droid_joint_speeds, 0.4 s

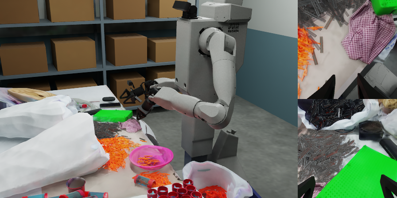R joints 32 -5 -3 126 -4 -26 0, 444 -251 156, 93 0 -37, 1 -100 2, 89. L joints 26 43 -64 -121 71 54 -33, 408 -7 120, 33 -43 -84, -73 -68 6, 31. Camera 951 1708 897, -31 -89 -34, -94 33 0

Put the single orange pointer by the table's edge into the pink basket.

[0.00, 0.00, 0.00, 0.00, 0.00, 0.00, 0.00, 0.01, 0.61, 0.17, -0.65, 0.11, 0.71, 0.02, -0.25, 0.66]
